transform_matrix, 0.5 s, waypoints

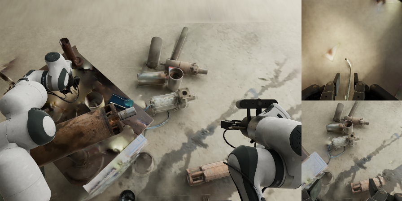R 348 -364 390, 47 1 -88, -2 -100 -2, 89. L 715 431 29, 5 6 -100, 70 -72 0, 30. Camera 71 -13 1158, 44 -3 -90, -3 -100 1
right matrix: 0.884 -0.018 0.467 0.348 -0.027 -1.000 0.014 -0.364 0.466 -0.025 -0.884 0.390; gripper: 0.089
left matrix: 0.714 0.698 0.053 0.715 0.696 -0.716 0.057 0.431 0.078 -0.004 -0.997 0.029; gripper: 0.030

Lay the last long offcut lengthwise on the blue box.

left matrix: 0.724 0.688 0.061 0.725 0.685 -0.726 0.059 0.431 0.085 -0.001 -0.996 0.020
